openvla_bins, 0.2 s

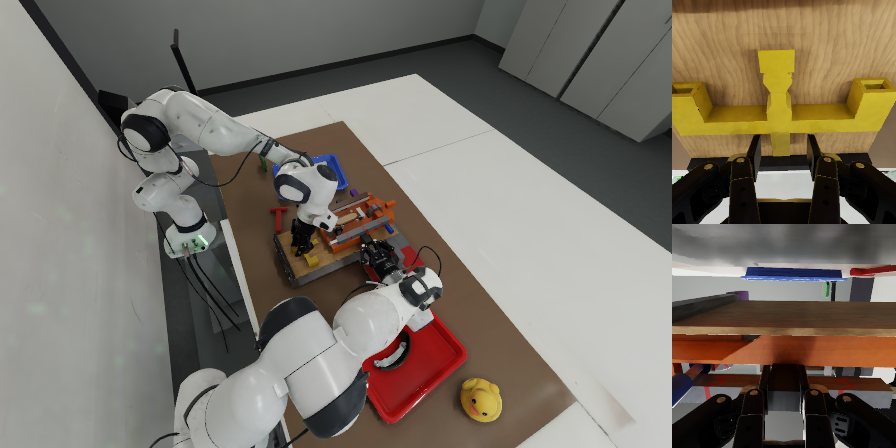R 109 57 1002, -44 -71 54, -90 36 -26, 25. L -144 91 1000, -36 70 62, 42 71 -56, 44. Camera 951, 0 -61 -79

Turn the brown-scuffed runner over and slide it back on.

128 128 128 128 128 128 0 128 115 117 126 123 121 96
